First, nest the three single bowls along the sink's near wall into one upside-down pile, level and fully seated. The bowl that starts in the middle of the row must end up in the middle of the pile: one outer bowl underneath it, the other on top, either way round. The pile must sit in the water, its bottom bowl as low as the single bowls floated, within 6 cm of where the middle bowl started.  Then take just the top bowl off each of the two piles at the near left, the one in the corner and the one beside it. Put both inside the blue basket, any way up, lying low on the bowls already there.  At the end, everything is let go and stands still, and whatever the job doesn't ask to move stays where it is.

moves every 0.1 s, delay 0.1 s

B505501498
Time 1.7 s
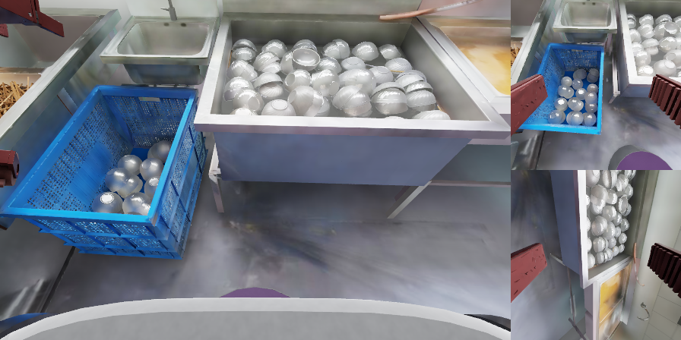C554 R598548336498570572500428570092e674547280 L397553367500568574600499500093e357583314 E500552

L497499501 B510502497
L496500501 B514503496
L497500501 B518504495
B519504495
B519504495
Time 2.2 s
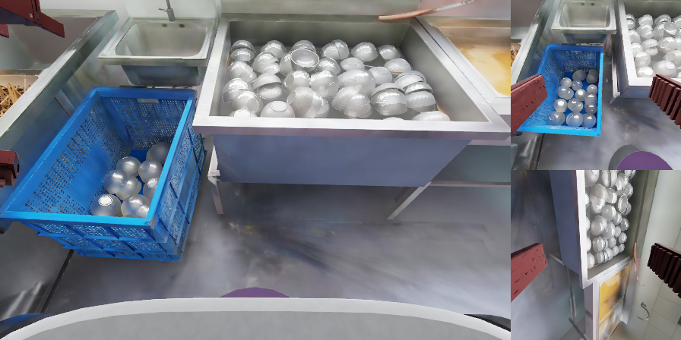C553 R600548334498570572500428570092e675547277 L399553365500568574600499500093e359583312 E500552

B519504495
B519505494
B519505494
B519505494
B519505494
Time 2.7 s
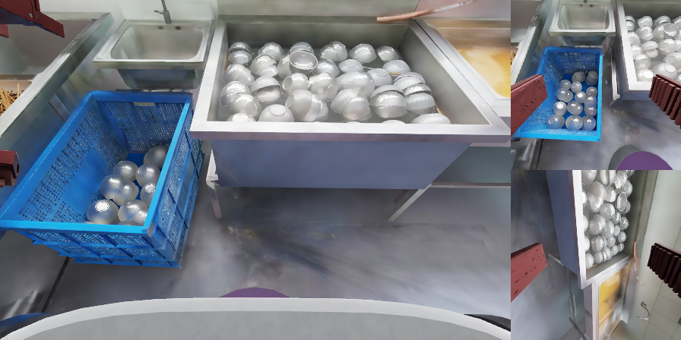C554 R597542335499570572501428570092e672541277 L396547367501568574600499500093e356577314 E500552

B519505495
B520505495
B520504495
B520504495
B519504494
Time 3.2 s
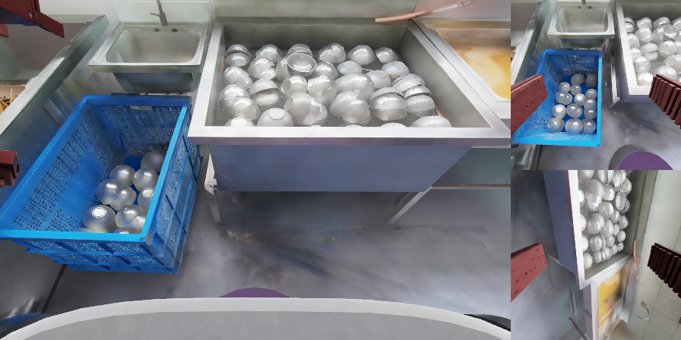C553 R602546336498570572500428570092e677545279 L400551367500568574600499500093e361581313 E500552

B519505494
B519505494
B519505494
B519505494
B519505495
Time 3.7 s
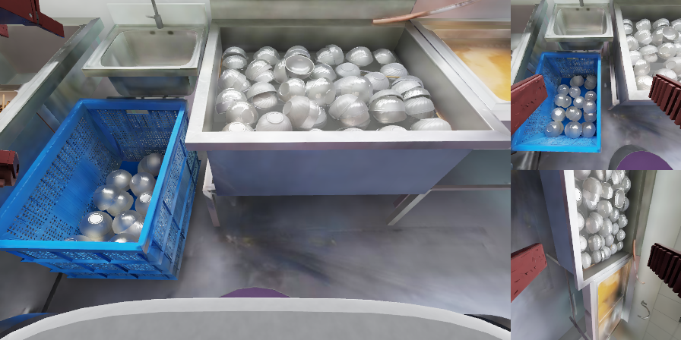C553 R601544334498570572500428570092e677543277 L400549364500568574600499501093e360579311 E500552

B519505495
B519504495
B519504494
B519504494
B519505494
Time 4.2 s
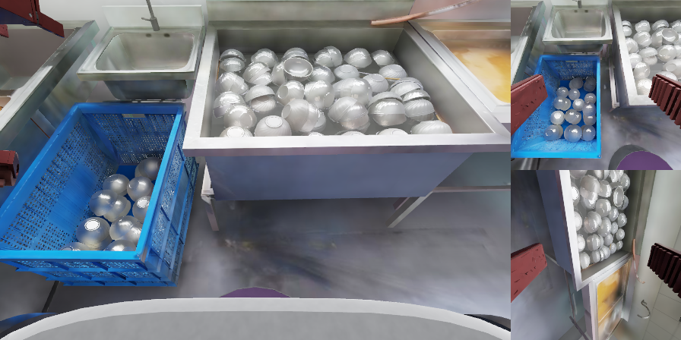C552 R605545338499570572501428570092e680544280 L404551370501568574600499500093e364581317 E500552

B519505494
B520505495
B520505495
B520505495
B519505494
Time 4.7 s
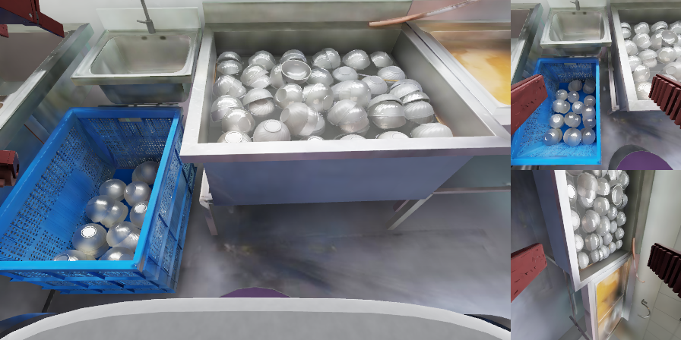C553 R602546335498570572500428570092e677545278 L400551366500568574600499500093e361581313 E500552

B519505494
B519504494
B519504494
B519504494
B519505495
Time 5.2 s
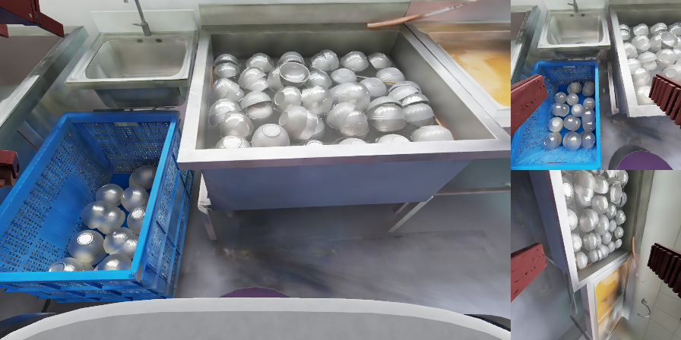C553 R600546331498570572500428570092e674545274 L398551362500568574600499500093e358581309 E500552

B519505495
B519505495
B519505495
B519505494
B519505494
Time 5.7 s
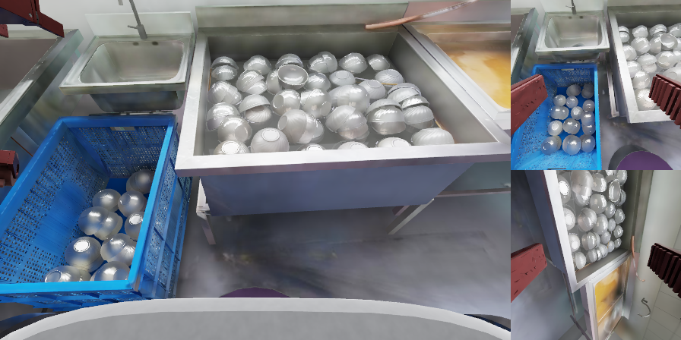C553 R603547339498570572500428570092e678546282 L401552369500568574600499500093e362582316 E500552

B519505494
B519504494
B519504495
B519504495
B519505495
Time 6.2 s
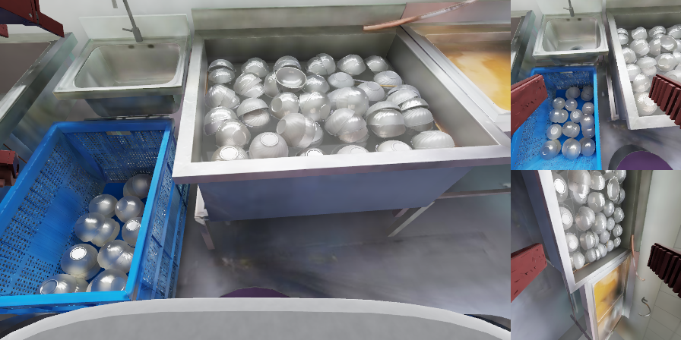C553 R604543339499570572500428570092e679542282 L402548370500568574600499500093e363578317 E500552

B519505494
B519505494
B519505494
B519505494
B519505495
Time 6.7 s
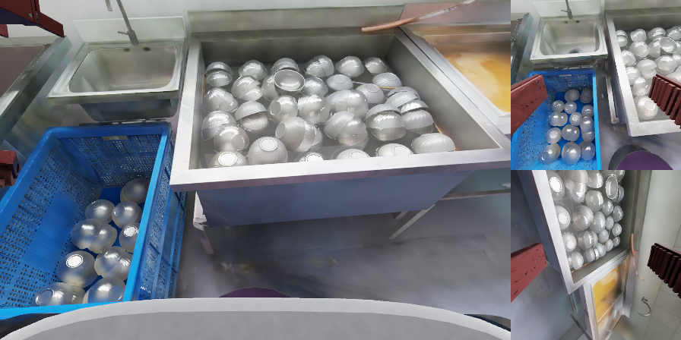C554 R601544337498570572500428570092e676544280 L400550367500568574600499501093e360580313 E500552

B519505495
B520504495
B520504494
B520504494
B519505494
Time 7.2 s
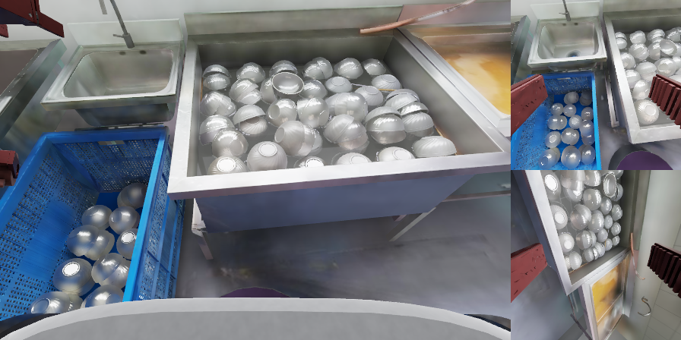C553 R602546334499570572501428570092e677545276 L401551366501568574600499500093e361581312 E500552

B519505494
B519505495
B519505494
B519505494
B519505494
